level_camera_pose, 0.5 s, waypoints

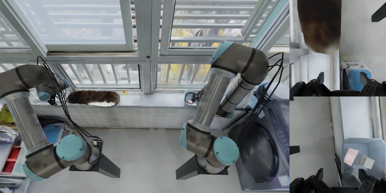R 412 1167 621, 2 99 14, 14 -14 98, 87. L -798 1223 706, 0 100 0, -5 0 -100, 87. Camera 1310, -2 86 52, 100 2 0
R603792405502599514514486598087 L300806427500600500495500400087

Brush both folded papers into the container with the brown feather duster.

done
